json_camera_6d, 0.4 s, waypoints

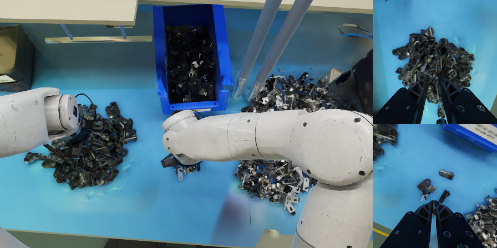R 4 108 886, 0 29 96, 90 -42 13, 4. L -295 41 893, 0 28 96, 6 96 -28, 18. Camera 974, 0 -29 -96
{"right": {"position": [0.004, 0.108, 0.886], "rotation": [-0.440, -0.858, 0.264, 0.898, -0.421, 0.131], "gripper": 0.004}, "left": {"position": [-0.295, 0.041, 0.893], "rotation": [0.998, -0.056, 0.019, 0.060, 0.958, -0.279], "gripper": 0.018}}

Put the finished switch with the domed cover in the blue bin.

{"right": {"position": [0.026, 0.139, 0.848], "rotation": [-0.443, -0.858, 0.260, 0.897, -0.424, 0.126], "gripper": 0.000}, "left": {"position": [-0.295, 0.041, 0.893], "rotation": [0.998, -0.056, 0.020, 0.060, 0.958, -0.280], "gripper": 0.019}}
